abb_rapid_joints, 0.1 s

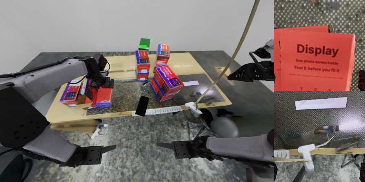R joints -41 90 111 -90 -18 -38, 274 -471 297, 46 2 -89, 1 -100 -2, 94. L joints -16 108 88 -58 -6 -16, 391 219 94, 22 4 -97, 1 -100 -4, 93. Camera 55 15 546, 54 -4 -84, -5 -100 2
T_ROB_R: MoveAbsJ [-40.7,89.9,110.6,-89.6,-18.4,-37.7], vmax, fine, tool0;
T_ROB_R: g_MoveTo 94.0;
T_ROB_L: MoveAbsJ [-15.6,107.7,87.6,-57.8,-6.2,-15.7], vmax, fine, tool0;
T_ROB_L: g_MoveTo 93.4;

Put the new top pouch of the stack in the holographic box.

T_ROB_L: MoveAbsJ [-15.6,110.3,87.5,-57.3,-6.0,-17.3], vmax, fine, tool0;
T_ROB_L: g_MoveTo 94.0;
